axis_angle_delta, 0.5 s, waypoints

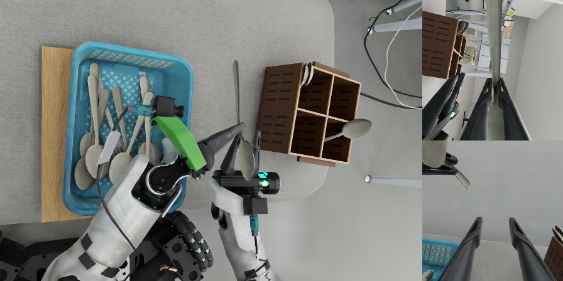R 279 -167 184, 92 -2 39, -8 -99 12, 30. L 301 -106 234, 46 -89 -2, 15 6 99, 7. Camera 312 193 716, -5 -47 -88, -1 -88 48

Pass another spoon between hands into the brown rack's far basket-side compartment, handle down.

right position: -6.5 4.6 2.9; rotation: 0.42 -0.91 -0.05 23.9; gripper: 3.1
left position: -0.1 -0.1 0.0; rotation: -0.83 -0.36 -0.42 0.3; gripper: 0.0
